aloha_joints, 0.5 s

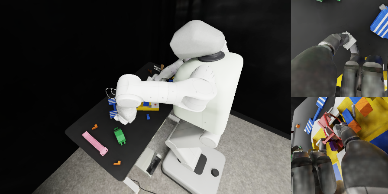R joints 64 -34 -5 73 120 -28 -26, 461 0 83, 83 50 -25, 51 -86 -3, 30, tips -46 -77 197, -45 -117 199, -24 -79 96, -4 -83 91, 16 -88 80. L joints 112 -34 -77 91 -132 -23 -25, 433 267 58, 42 27 -87, 56 -83 2, 9, tips -40 85 192, -41 102 192, -25 76 100, -5 79 94, 14 83 85. Camera -22 656 935, 36 -57 -74, -84 -54 0
[1.963, -0.590, -1.352, 1.595, -2.303, -0.400, -0.429, 0.10, -0.040, 0.085, 0.192, -0.041, 0.102, 0.192, -0.025, 0.076, 0.100, -0.005, 0.079, 0.094, 0.014, 0.083, 0.085, 1.116, -0.585, -0.092, 1.269, 2.095, -0.482, -0.450, 0.31, -0.046, -0.077, 0.197, -0.045, -0.117, 0.199, -0.024, -0.079, 0.096, -0.004, -0.083, 0.091, 0.016, -0.088, 0.080]

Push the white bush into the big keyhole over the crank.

[1.972, -0.599, -1.337, 1.597, -2.231, -0.401, -0.382, 0.00, -0.040, 0.085, 0.192, -0.041, 0.102, 0.192, -0.025, 0.076, 0.100, -0.005, 0.079, 0.094, 0.014, 0.083, 0.085, 1.116, -0.585, -0.092, 1.269, 2.095, -0.482, -0.450, 0.16, -0.046, -0.076, 0.197, -0.045, -0.117, 0.199, -0.024, -0.079, 0.096, -0.004, -0.083, 0.091, 0.016, -0.088, 0.080]
